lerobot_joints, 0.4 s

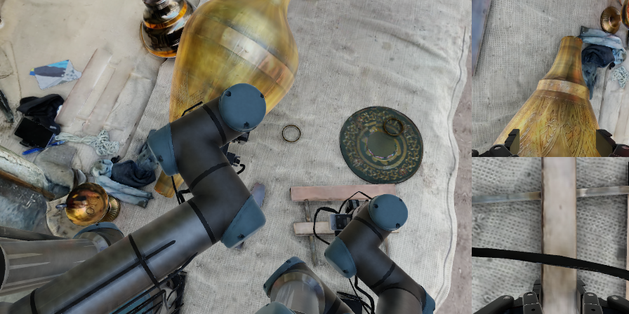R joints 52 -103 155 -142 -90 43, 271 -294 18, 0 0 -100, 99 15 0, 40. L joints 41 -100 110 -93 -69 -43, 425 111 272, 20 32 -93, 8 94 34, 87. Camera 131 -29 1030, 30 9 -95, 13 -99 -5
{"right_j1.pos": 51.7, "right_j2.pos": -103.0, "right_j3.pos": 155.4, "right_j4.pos": -142.0, "right_j5.pos": -90.1, "right_j6.pos": 43.4, "right_grip.pos": 46, "left_j1.pos": 41.3, "left_j2.pos": -99.7, "left_j3.pos": 109.8, "left_j4.pos": -93.5, "left_j5.pos": -69.1, "left_j6.pos": -43.2, "left_grip.pos": 99}

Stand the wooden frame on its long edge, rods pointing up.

{"right_j1.pos": 60.8, "right_j2.pos": -99.2, "right_j3.pos": 143.5, "right_j4.pos": -123.7, "right_j5.pos": -97.9, "right_j6.pos": 53.6, "right_grip.pos": 1, "left_j1.pos": 41.3, "left_j2.pos": -99.7, "left_j3.pos": 109.8, "left_j4.pos": -93.5, "left_j5.pos": -69.1, "left_j6.pos": -43.2, "left_grip.pos": 99}
